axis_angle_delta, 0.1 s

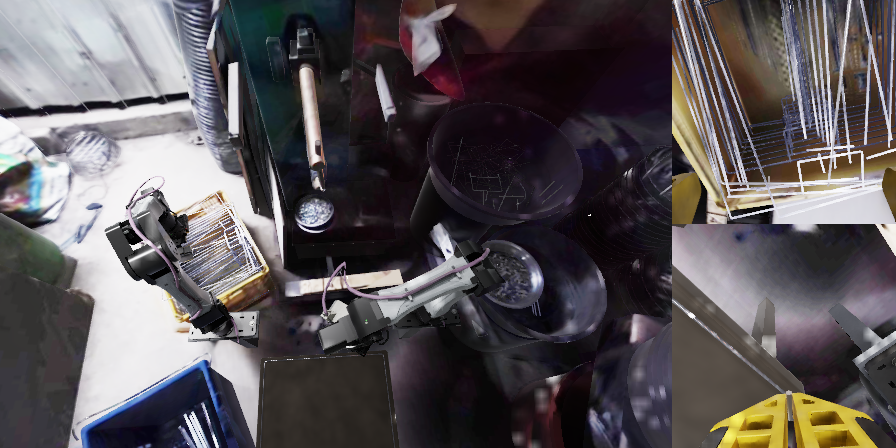R -71 -96 497, 2 -2 -100, 79 -61 3, 3. L 275 458 398, -2 -2 -100, 96 29 -2, 93. Camera -197 -32 1355, 47 -2 -88, -6 -100 -1

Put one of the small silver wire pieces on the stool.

right position: -6.8 1.5 -1.5; rotation: 0.04 0.06 1.00 21.0; gripper: 0.0
left gripper: 9.4
